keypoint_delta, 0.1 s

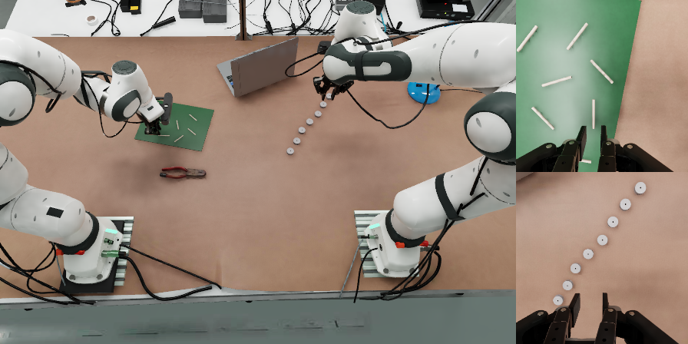R 268 852 675, 1 100 0, 100 -1 2, 31. L -389 1026 634, 0 100 -1, -3 -1 -100, 21. Camera 1076, 2 91 40, 100 -2 0

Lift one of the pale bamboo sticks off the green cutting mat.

R497502498495499501504500500 L501501501500500504499500495
